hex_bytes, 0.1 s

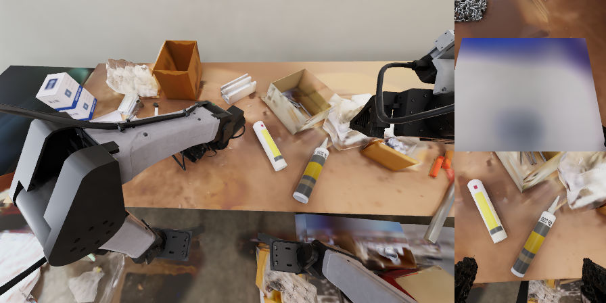R 292 244 167, 3 90 44, 99 2 -11, 94. L -141 457 255, -60 72 36, 52 1 85, 83. Camera 551, -2 90 43, 100 3 0

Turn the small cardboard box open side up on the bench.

80080080080080080000083A8007B67FF7BC80824E
